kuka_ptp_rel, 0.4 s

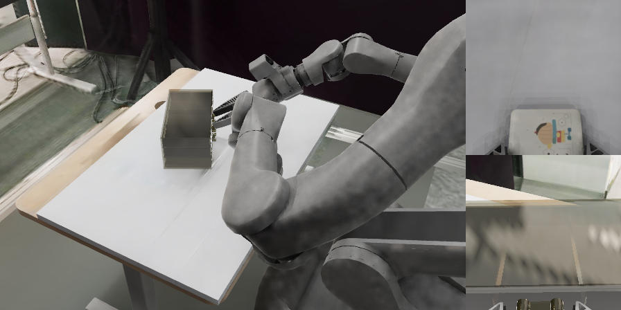R joints -63 -20 -4 -116 8 -41 21, 571 -135 86, 74 41 -53, 48 -88 0, 46. L joints 10 46 72 -119 -35 55 -19, 386 -42 20, 11 -51 -85, -98 -21 0, 53. Camera 56 753 811, 36 -68 -64, -88 -48 1

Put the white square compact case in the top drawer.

R: GRIP(48.0)
L: PTP_REL {A1 -4.15, A2 -6.08, A3 -7.72, A4 -2.47, A5 -9.49, A6 17.79, A7 4.59}
L: GRIP(47.8)
